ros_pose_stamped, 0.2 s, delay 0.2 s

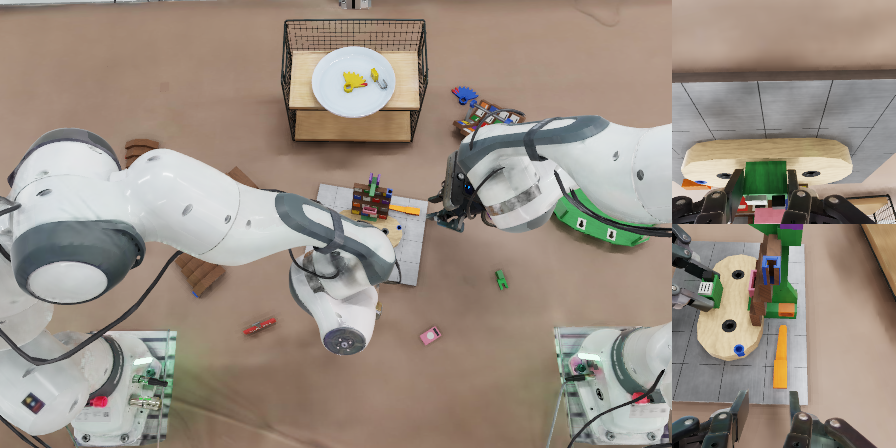R 332 -166 73, 14 51 -85, 98 -19 5, 35. L 271 -10 49, 70 -14 -70, 20 98 1, 35. Camera -41 28 1065, 32 2 -95, -1 -100 -3
right_pose: {position: {x: 0.3320, y: -0.1660, z: 0.0731}, orientation: {x: -0.738, y: -0.616, z: -0.226, w: 0.158}}
right_gripper: {position: 0.0350}
left_pose: {position: {x: 0.2712, y: -0.0100, z: 0.0486}, orientation: {x: 0.095, y: 0.917, z: -0.036, w: 0.386}}
left_gripper: {position: 0.0349}

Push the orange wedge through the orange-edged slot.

right_pose: {position: {x: 0.3402, y: -0.1468, z: 0.0379}, orientation: {x: -0.738, y: -0.619, z: -0.219, w: 0.155}}
right_gripper: {position: 0.0351}
left_pose: {position: {x: 0.2713, y: -0.0110, z: 0.0447}, orientation: {x: 0.095, y: 0.918, z: -0.036, w: 0.382}}
left_gripper: {position: 0.0000}
